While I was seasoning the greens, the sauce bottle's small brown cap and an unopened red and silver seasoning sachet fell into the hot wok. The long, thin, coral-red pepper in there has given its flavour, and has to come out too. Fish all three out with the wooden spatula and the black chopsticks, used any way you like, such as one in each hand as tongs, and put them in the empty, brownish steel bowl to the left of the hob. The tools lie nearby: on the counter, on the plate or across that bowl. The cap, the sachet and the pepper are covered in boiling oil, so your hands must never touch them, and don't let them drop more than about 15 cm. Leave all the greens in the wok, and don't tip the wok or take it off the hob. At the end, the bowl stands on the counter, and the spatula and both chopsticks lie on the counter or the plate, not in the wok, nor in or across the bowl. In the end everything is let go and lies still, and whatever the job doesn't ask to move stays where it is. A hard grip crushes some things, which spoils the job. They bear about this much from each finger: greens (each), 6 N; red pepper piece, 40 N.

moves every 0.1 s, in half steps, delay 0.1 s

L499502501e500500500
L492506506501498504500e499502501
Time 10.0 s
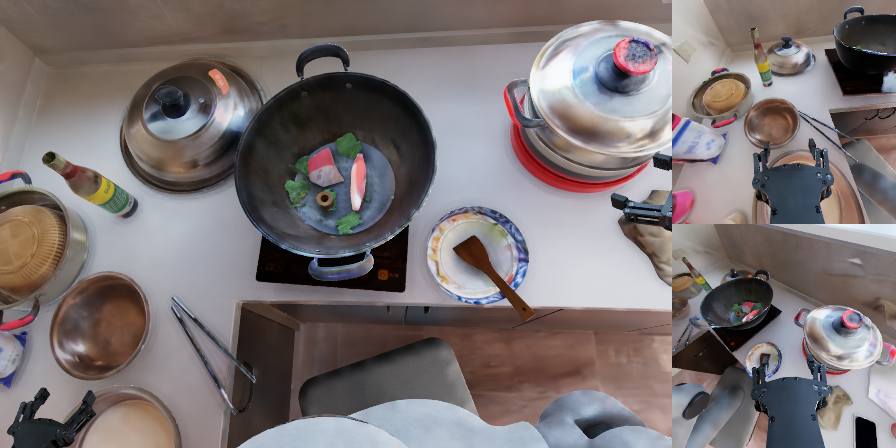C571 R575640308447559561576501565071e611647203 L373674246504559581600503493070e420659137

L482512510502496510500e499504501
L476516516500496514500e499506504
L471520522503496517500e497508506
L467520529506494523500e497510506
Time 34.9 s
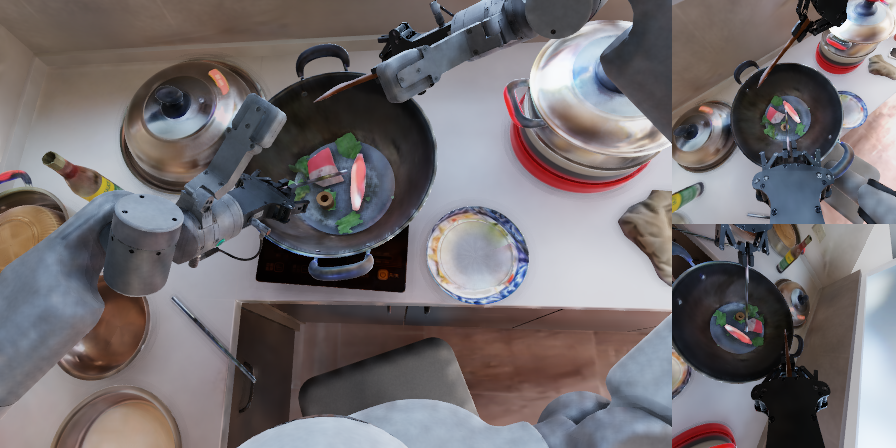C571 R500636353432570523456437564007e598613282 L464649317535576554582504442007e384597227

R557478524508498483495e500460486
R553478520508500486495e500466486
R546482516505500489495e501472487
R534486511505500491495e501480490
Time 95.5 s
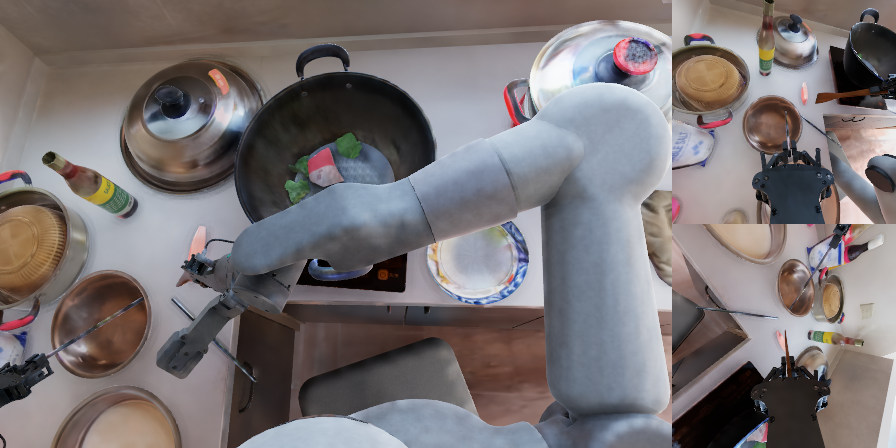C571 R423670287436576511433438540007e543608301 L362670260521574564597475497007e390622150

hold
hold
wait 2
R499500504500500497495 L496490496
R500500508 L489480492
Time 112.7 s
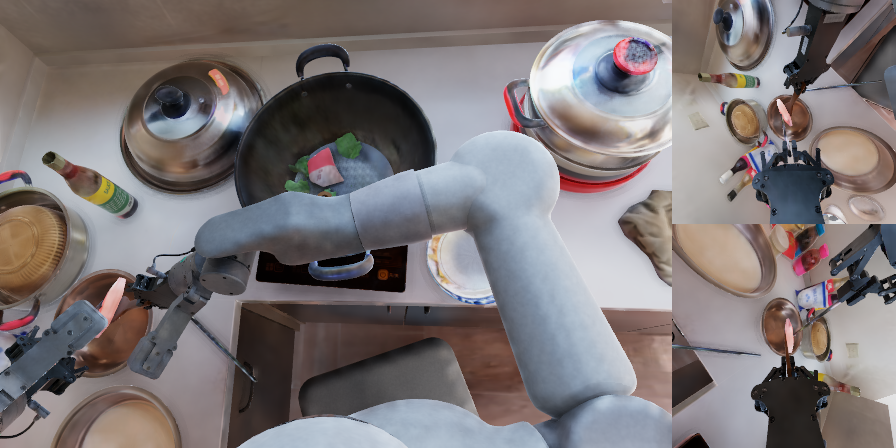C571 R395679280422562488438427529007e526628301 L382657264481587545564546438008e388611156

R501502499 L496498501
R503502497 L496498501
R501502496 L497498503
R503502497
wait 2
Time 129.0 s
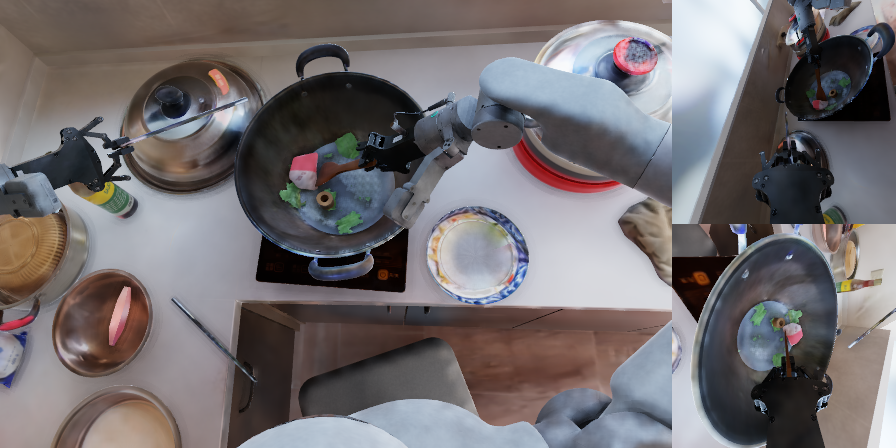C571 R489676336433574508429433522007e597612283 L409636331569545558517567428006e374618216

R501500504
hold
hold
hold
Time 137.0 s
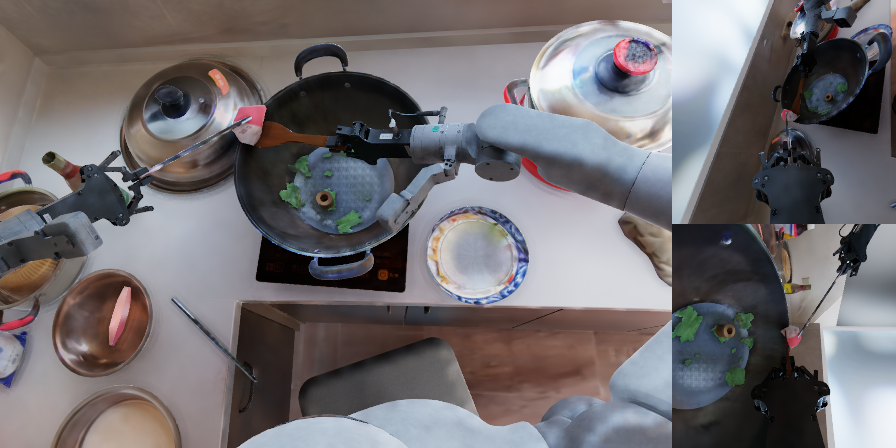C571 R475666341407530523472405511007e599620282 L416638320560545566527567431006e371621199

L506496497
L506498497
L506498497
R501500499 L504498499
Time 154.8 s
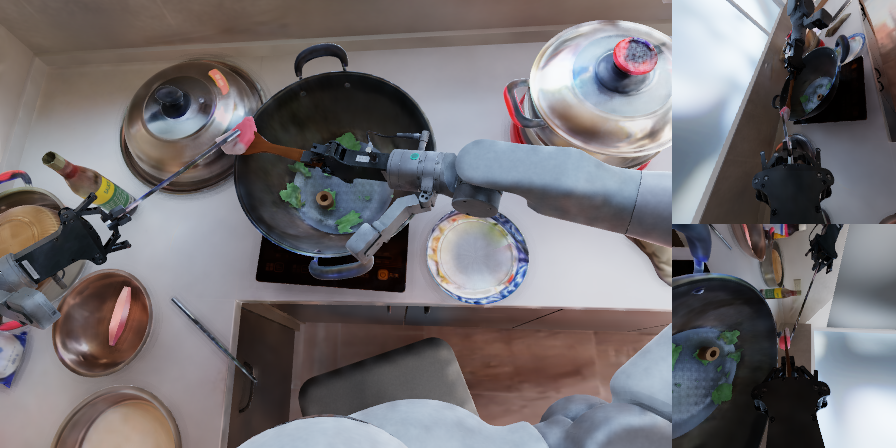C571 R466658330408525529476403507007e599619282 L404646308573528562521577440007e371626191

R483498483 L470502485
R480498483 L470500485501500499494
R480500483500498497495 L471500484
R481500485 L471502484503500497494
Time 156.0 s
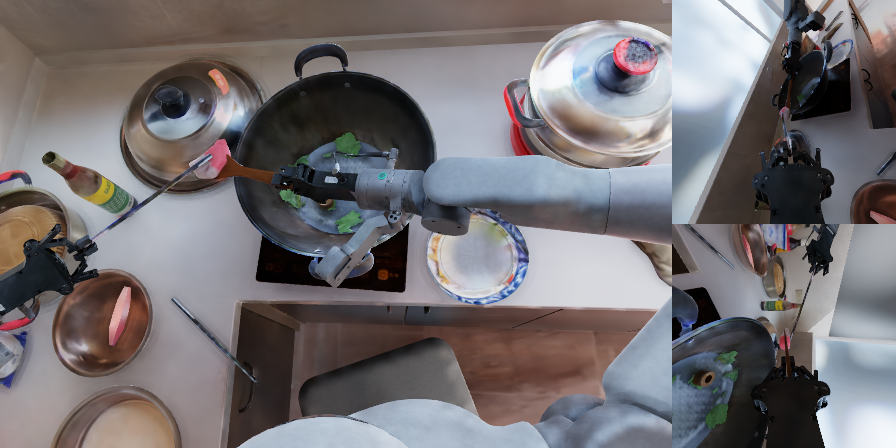C571 R455657321407528525473404507007e592617287 L391648298576523561524577441007e372628187

R481502485500498497495 L477502483501496499494
R480502483 L477502481501496499494
R481500485 L477500481503496497494
R481500485499498499495 L477500481503494497494
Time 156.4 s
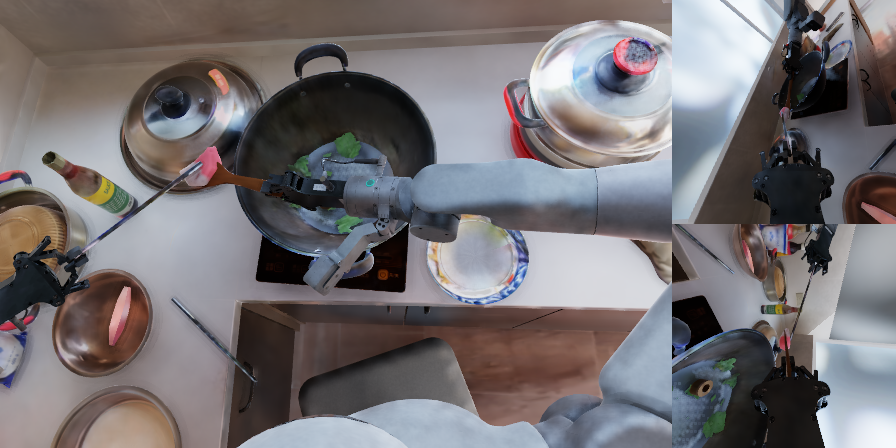C571 R451656318407529524472404507007e589616289 L387649294575522562526577442007e372628184

R480502483 L477502478501494499494
R478502482 L477502478501494499494
R478502482499498499495 L478502476500494497494
R477502483 L478502476501494496494
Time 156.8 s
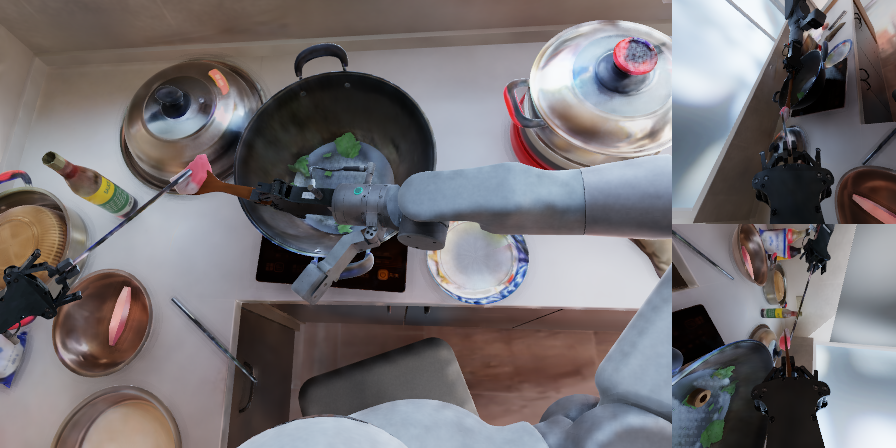C571 R447656315407530523471405508007e586615292 L384650290574520565529577443007e373629181

R478502485499500499495 L480502478501494496494
R478504485497500497495 L480500478501494499494
R477504483 L480500475500492500494
R481504488 L483500481501494499494
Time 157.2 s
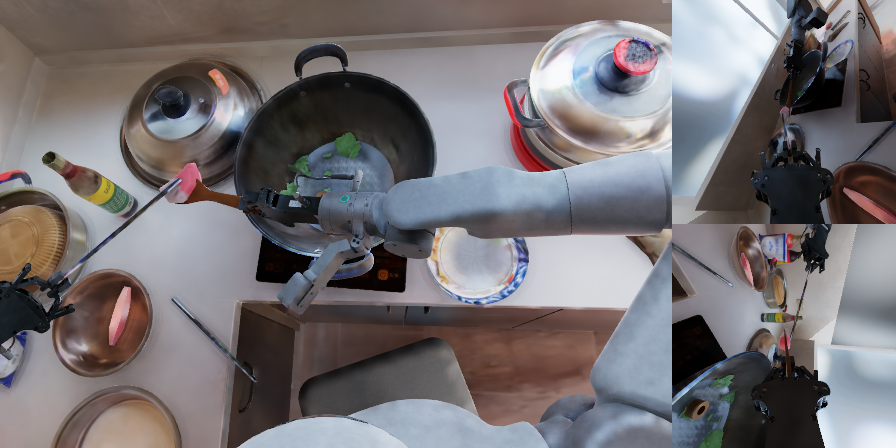C571 R442656311407531522470405509007e582615294 L380651285572519567532576444007e374629177

R481504488500500497495 L483500481501494499494
R480504486499500496495 L483500478500492497494
R478504485 L481500476499492499494
R479506488497498497495 L481502476499492499494
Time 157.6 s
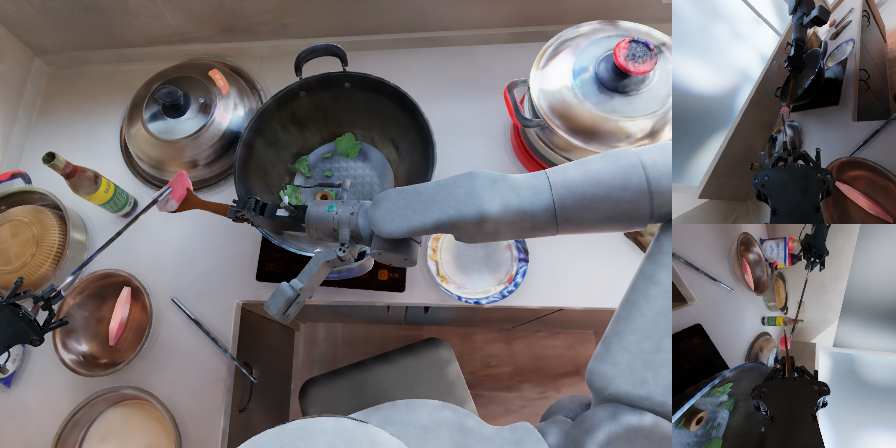C571 R438657308408532521469405510007e578614296 L378652281569519570535575444007e376630173

R477508486 L481502476500492500494
R476508485 L480502475500492500494
R484506490 L486500483
R486508492499498499495 L486500483500494500494
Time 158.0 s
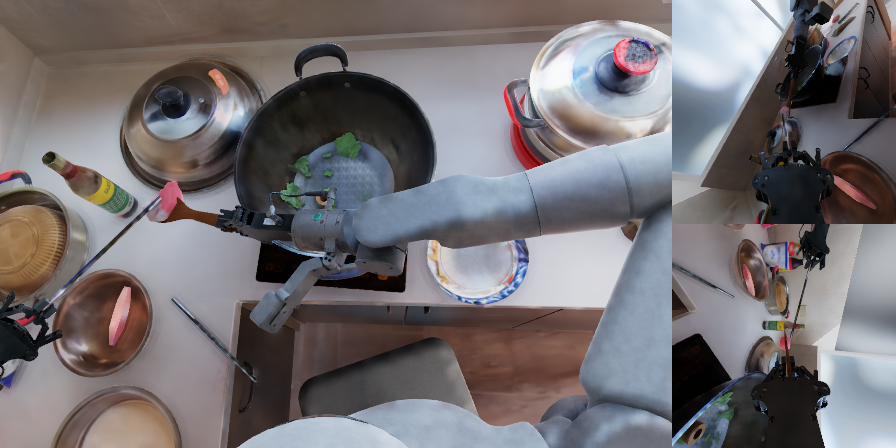C571 R434658305408533520468406511007e573614298 L375653277567519572538575445007e377630169

R480510492 L484502479500492500494
R479512491499498499495 L483502478500492500494
R479514491500496500495 L483502478500492500494
R479516491 L483502478499492501494
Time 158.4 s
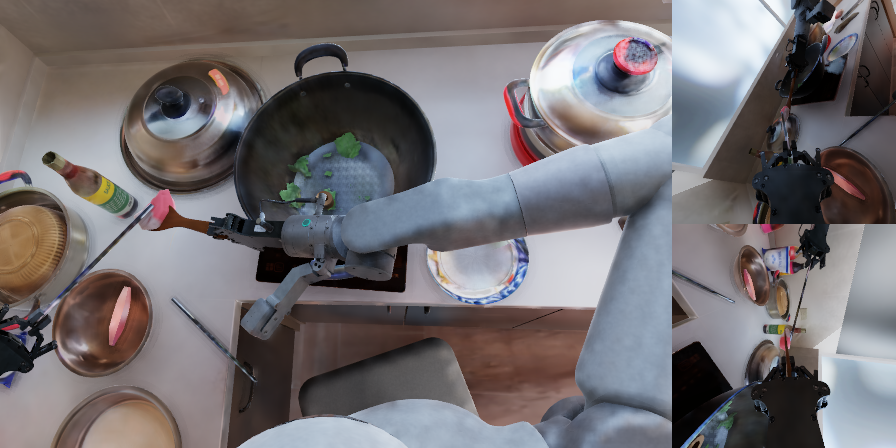C571 R430659303407533518468406511007e569615299 L373654273564520575540574446007e379630165

R481516490500496500495 L484502479499494501494
R483516492500496500495 L484502479499494501494
R480518492500494500495 L481504476499492501494
R479518491500494500495 L481504476499492501494
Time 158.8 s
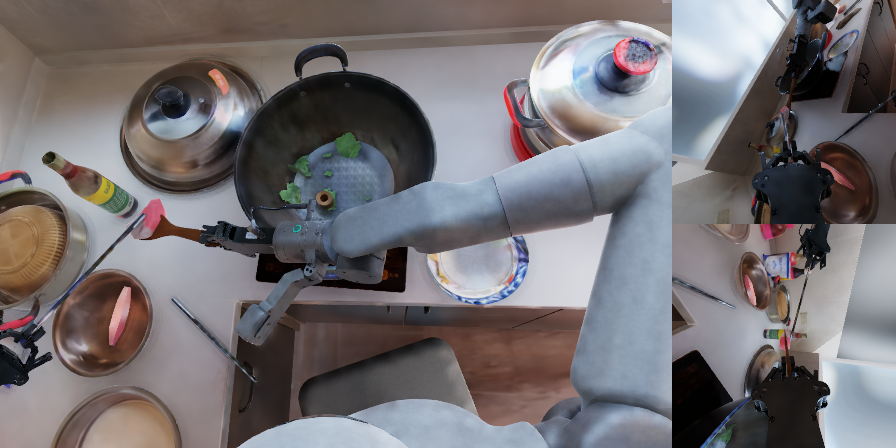C571 R426662300407533515468406510007e565616301 L370656269560522577542573446007e381631162

R477518492499494499495 L481504476499492501494
R477520492499494499495 L481504476497492503494
R479520493499494499495 L483504478497494503494
R479518493499492499495 L483504478499494501494
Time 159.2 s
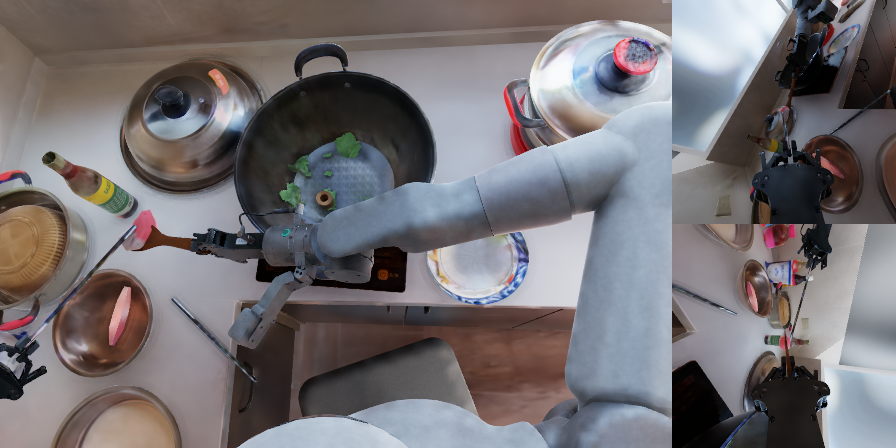C571 R422664298406533510468406510007e560618302 L367658264557524579544572446007e383631158

R479518493500492497495 L481506476499492501494
R480516495500494497495 L481504479497492503494
R480518495500494497495 L483506481497494503494
R479518493499494496495 L481506479497494503494
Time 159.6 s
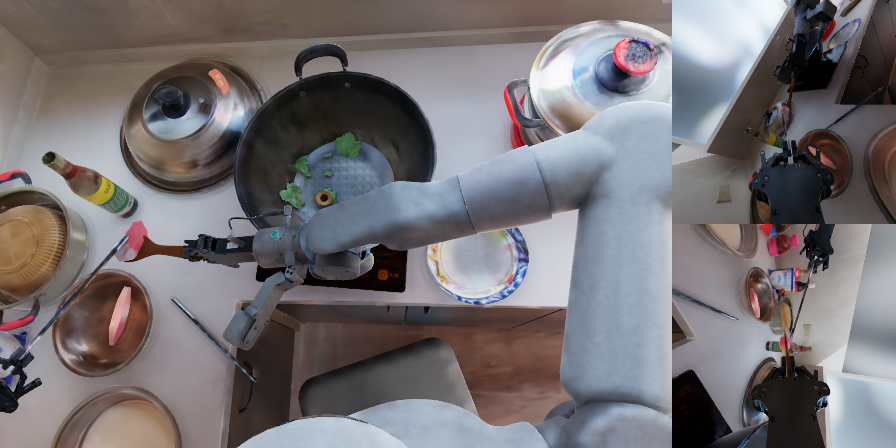C571 R418667296406534505467406509007e556619303 L364659261554526580545571446007e385631156

R477520492499494496495 L481508479496494504494
R476518493497494494495 L481506479497494506494e507486490
R476518493497494494495 L481506479497494506494e505484491
R479516493497496494495 L481506482496494504494
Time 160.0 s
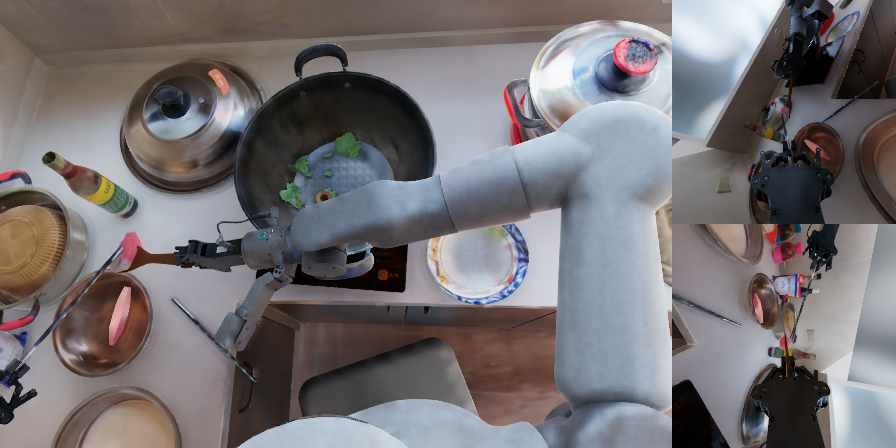C571 R413670294407537500463407509007e551619303 L362662257551530581545571445007e386630154

R481516493497496494495 L480504483497496506494
R479518493497496494495 L481506482496496507494
R477518492497494494495 L480506481496496507494
R477518492497494494495 L481506482496496507494
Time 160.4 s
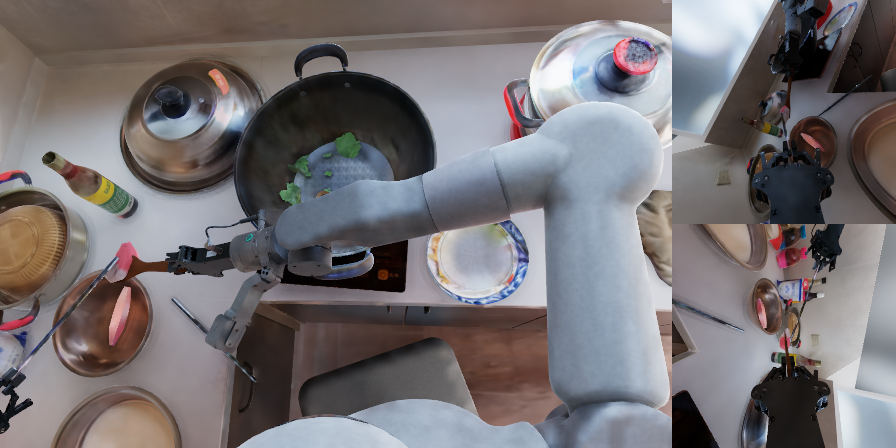C571 R410673292408540496460409509007e547620304 L359663254548534580543571444007e387629153

R477518492497494494495 L481506482496496507494
R480518492497496494495 L483504483496496507494
R480518492499496496495 L484504485496498507494e504484496
R480520492499494496495 L484504482495498509494e503480497
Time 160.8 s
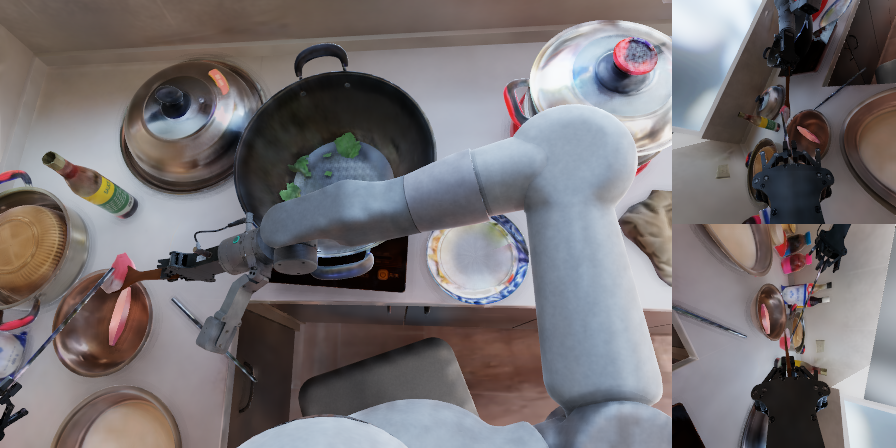C571 R405676290410543491456411510007e541621303 L356665250546540580541570442007e388628152

R483520492498494493495 L486506483495498509494
R483520492500494494495 L487506485495498509494
R481520490499494496495 L486504483495498509494
R481522490499494496495 L486506483495498509494
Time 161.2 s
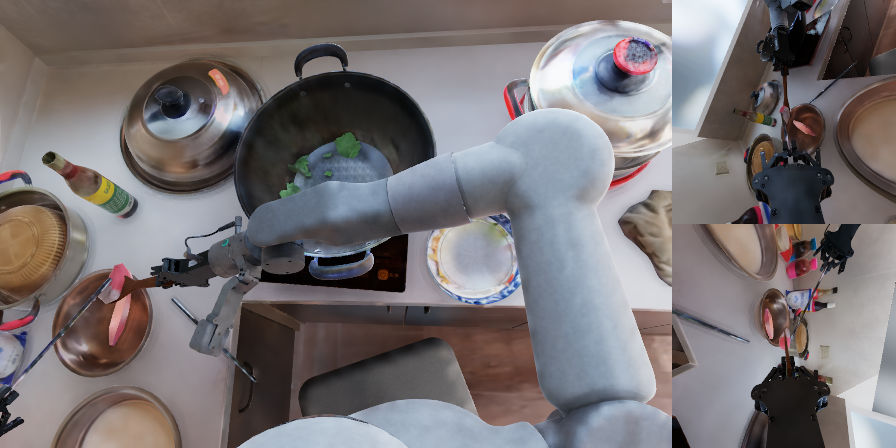C571 R402679288412545487453412509007e536622303 L355667248543545578538570439007e388626152

R483524489499494496495 L487506482495498509494
R484524488500494497495 L487504482495500509494
R486522489500494497495 L488504483495500509494e504480499
R486522489500494497495 L490502485495500509494e504476499
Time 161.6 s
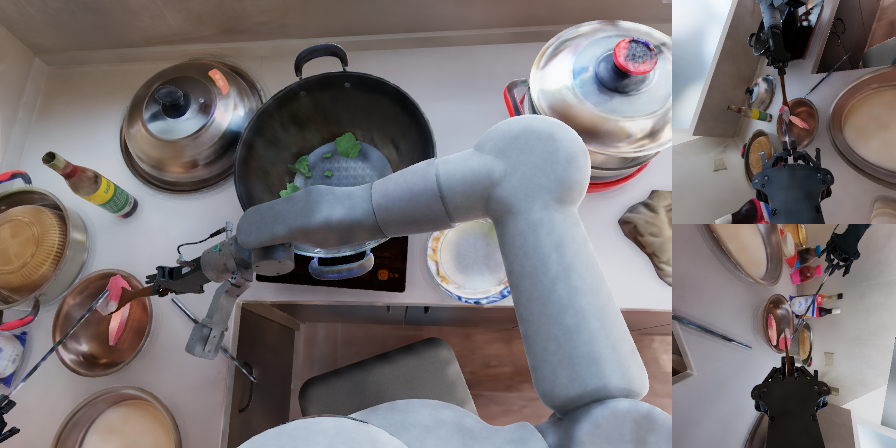C571 R398683285413547482451413507007e532624302 L353669245541551576534569436007e389625151

R486522489500494497495 L491504483493500507494
R487520490500494497495 L493504485495500509494
R493512496e494522497 L494500492
R499508501e503520500 L491488497
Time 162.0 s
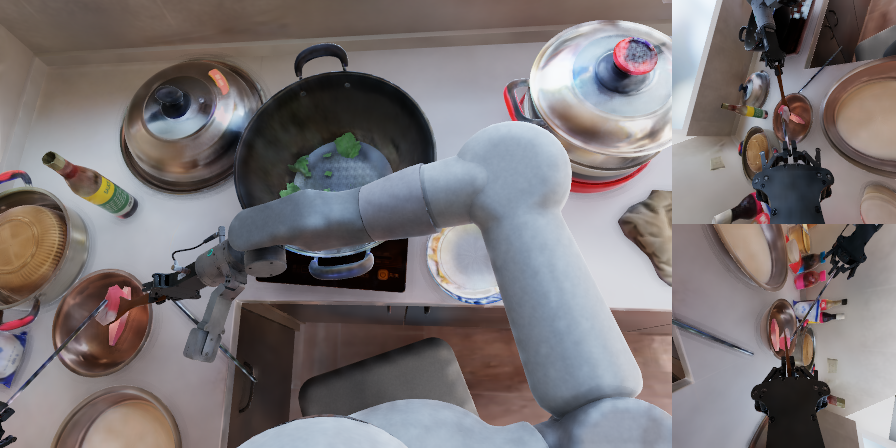C571 R396686282415548478450414505007e528626301 L352671242539556573530567432007e389622151

R501504504 L489480500
R503506506 L487478504e496482507
R503506506 L487478504e496480507
R503508503 L489482503
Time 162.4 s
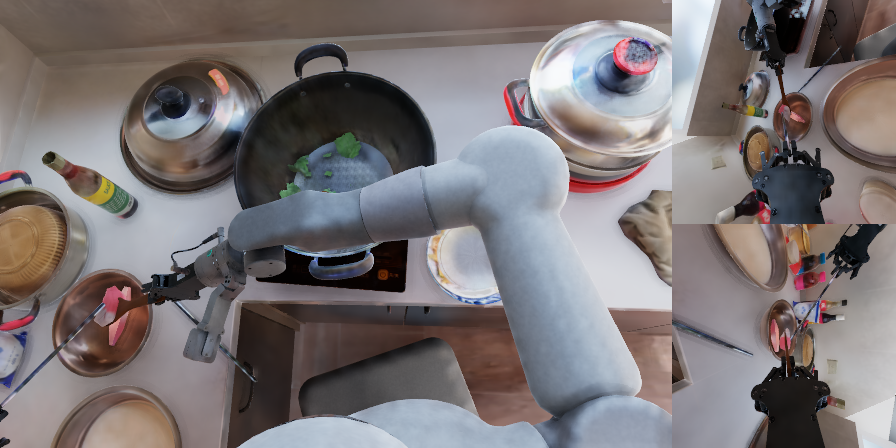C571 R396686282415548478450413505007e528628301 L350668242539557573530567432007e389621152

R503502503 L489474503
R504496504 L489466503
R504488501e509506503 L487460504
R504488501e509508503 L487460504
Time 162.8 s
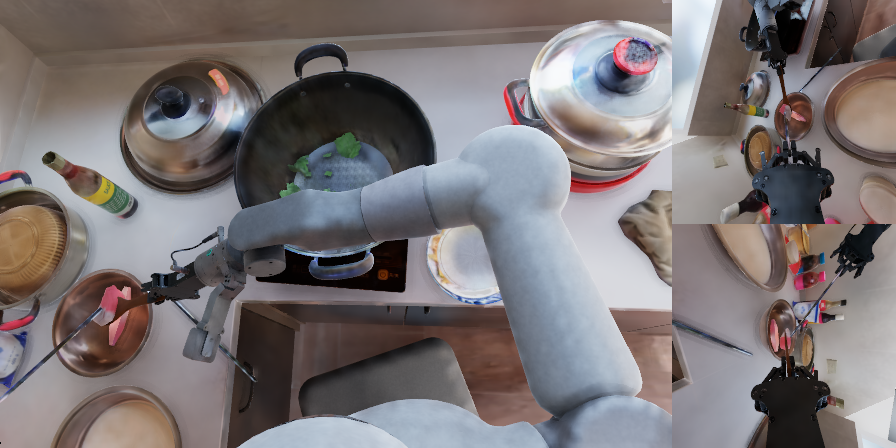C571 R396684283415548479450413505007e529628301 L349664241539557572530566431006e388619153

R503496500 L490472507e499486504
R503504500 L492482506e500486503
R503508500 L494488503
R503508500 L494488503
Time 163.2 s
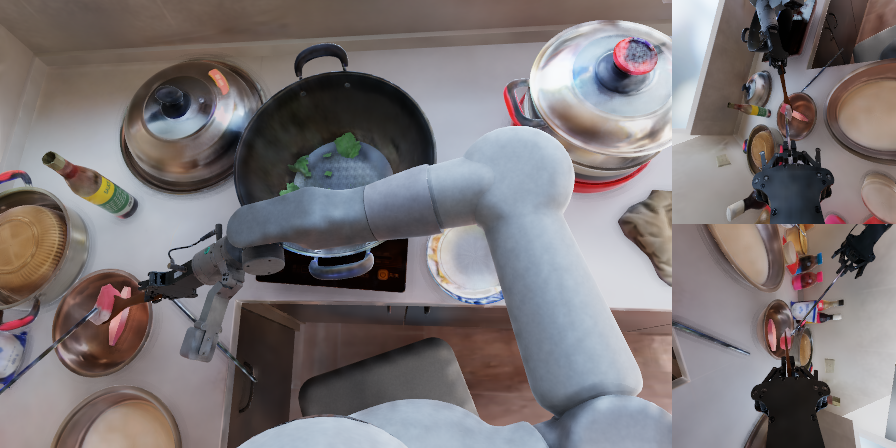C571 R396683283415548479450413505007e530629302 L349663242539557572530566431006e388618153

R503506500 L494486503
R503506500 L494486503
R501504501 L496490501
L497494503
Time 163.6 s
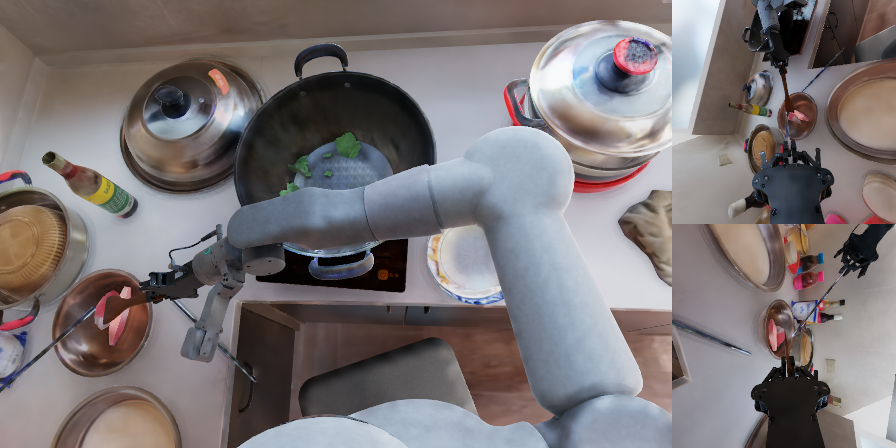C571 R396684283415548479450414505007e530629302 L348661242538557573530567432006e388618153

L499496501
hold
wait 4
R507494510501502499495e507492501
R529474539507508493495e530470506
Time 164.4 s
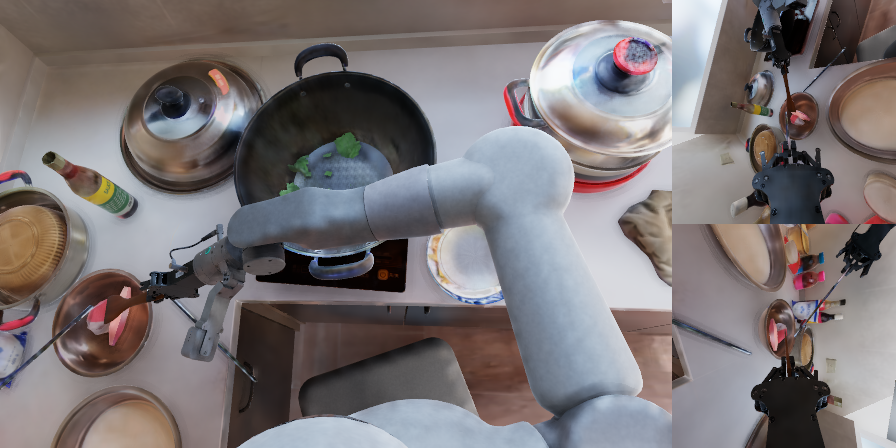C571 R397684283415549479449414505007e532626302 L348661242538556573530568433006e388618153

R561440575515514487495e560440510
R590402600521520484495e588414504
R615374602525526483495e610398492
R638354588526528481495e624394475
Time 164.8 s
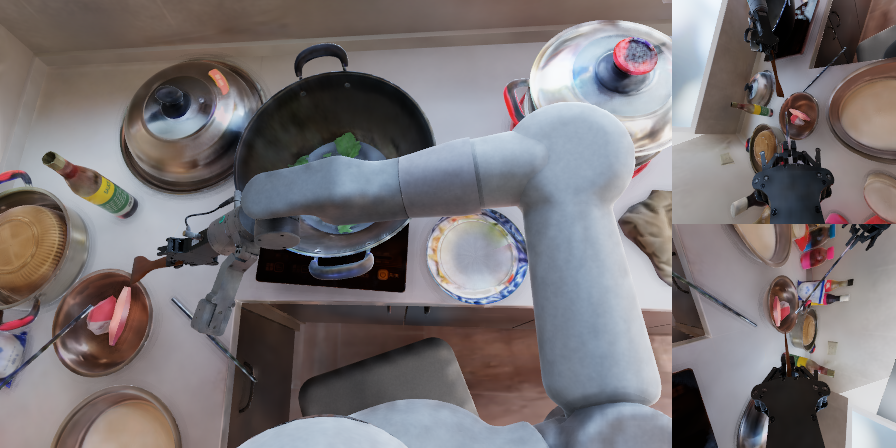C571 R414669301421561498439421503007e547614301 L348661242538556573530568433006e388618153

R653346563525528483495e632402458
R658352538525528485495e632418444
R650372511522526488495e622438437
R631396490517522491495e603458436
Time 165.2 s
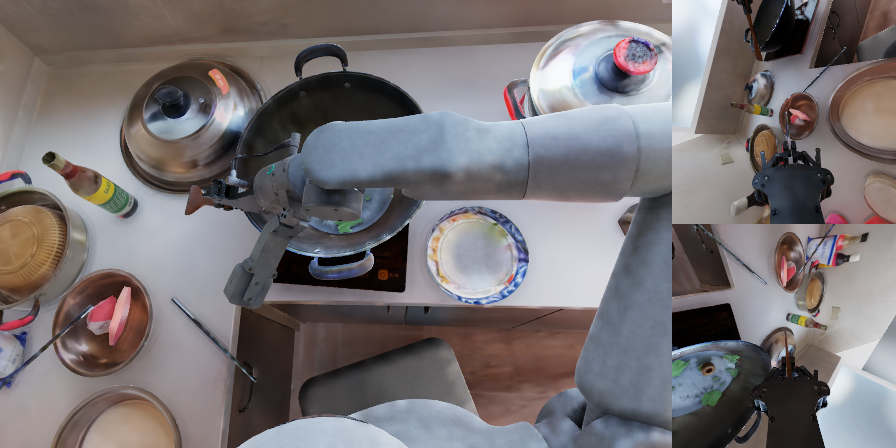C571 R446643311432570523429429505007e570599293 L348661242538556573530568433006e388618153

R602426484511516494495e578476448
R561456486508510497495e547488465
R524480492506504500495e520494485
R504494496
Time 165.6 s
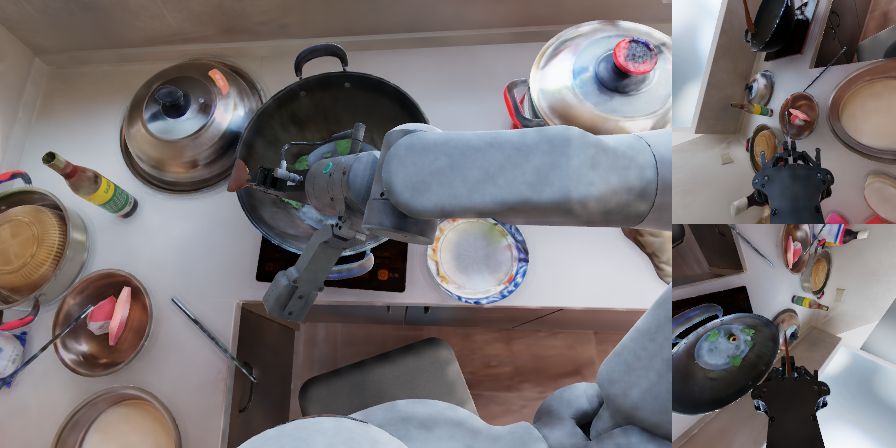C571 R460633308437570532428431507007e582594286 L348661242538556573530568433006e388618153

hold
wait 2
R507508507492508500495e500502500
R530534529469530498495e504506501
R560568550443554495495e509514503
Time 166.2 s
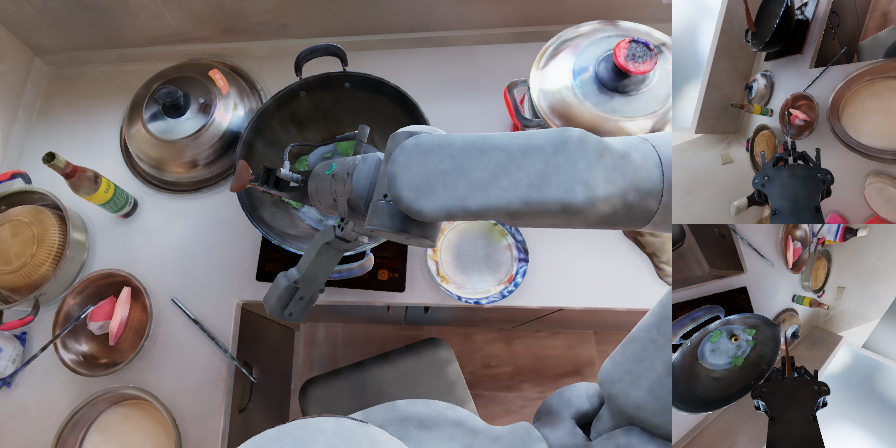C571 R463636310440573531428433520007e583595285 L348661242538556573530568433006e388618153

R583590552428568492495e513520504
R588594538423570490495e513522504
R577580518432562490495e511518503
R550552506456540491495e507512501
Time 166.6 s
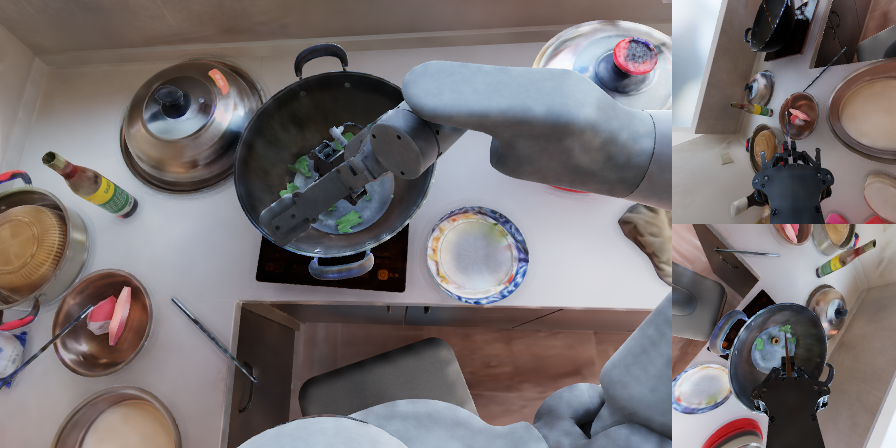C571 R477651317454588516446458573007e585598286 L348661242538556573530568433006e388618153

R520522502483516498495e501506501
R504504501
hold
hold
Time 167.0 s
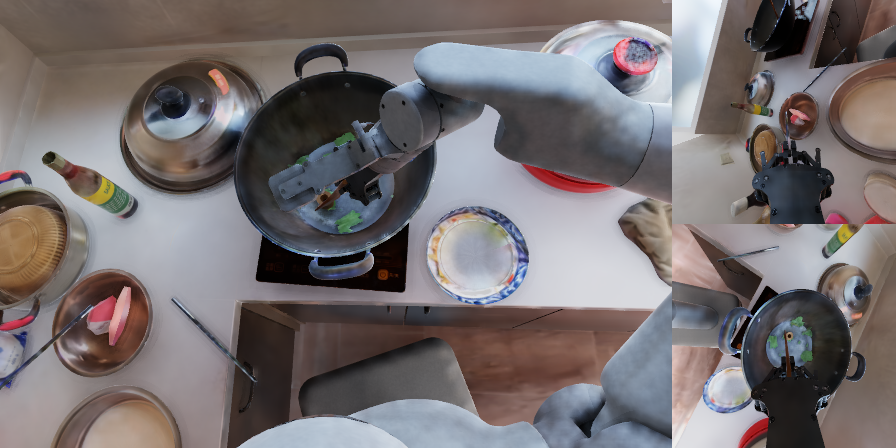C571 R482656318458590510455470584007e586599286 L348661242538556573530568433006e388618153

hold
L501498504500500497495e499502501
L507496521503500494495e494506506
L516494544505498489495e489512512
L528490563507498481495e485518516
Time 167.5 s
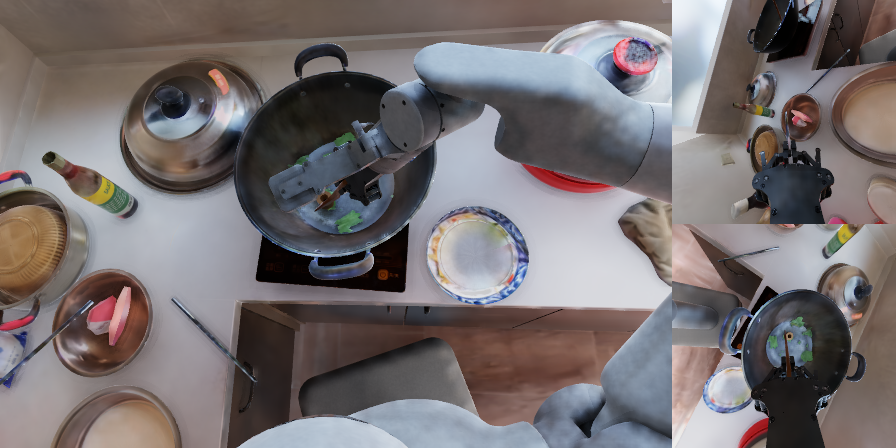C571 R482656317458590510455470584007e586599286 L349660245539554575533568434006e387619154

L538484581508500477495e479522524
L547476598509502473495e474526530
L557472611508502469495e471526539
L567466617506502467495e470526543
